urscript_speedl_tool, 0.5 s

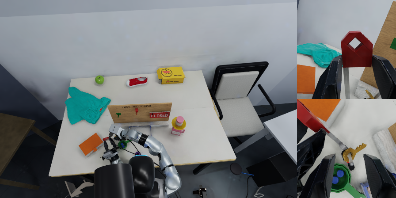R -217 1045 399, -59 77 24, 34 -3 94, 37. L -270 1044 366, -43 -33 84, 88 -36 31, 36. Camera 1177, -1 84 55, 100 1 0

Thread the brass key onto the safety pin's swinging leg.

speedl(in_tool([0.007, -0.001, -0.020, 0.00, 0.00, 0.00]), a=5) # right
rq_move(135) # right
speedl(in_tool([0.000, 0.000, 0.000, 0.00, 0.00, 0.00]), a=5) # left
rq_move(176) # left
